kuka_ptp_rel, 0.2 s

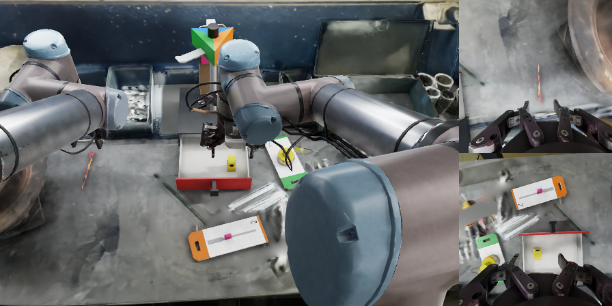R joints 103 -65 98 -122 -90 16, 563 -44 78, 0 1 -100, 4 100 1, 87. L joints 79 -64 100 -125 -90 -5, 617 325 56, 0 0 -100, 9 100 0, 60. Camera 5 3 847, 59 -4 -81, -3 -100 3

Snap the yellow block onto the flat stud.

R: PTP_REL {A1 -0.06, A2 -0.09, A3 0.19, A4 -0.19, A5 0.01, A6 -0.13}
R: GRIP(87.6)
L: GRIP(59.7)
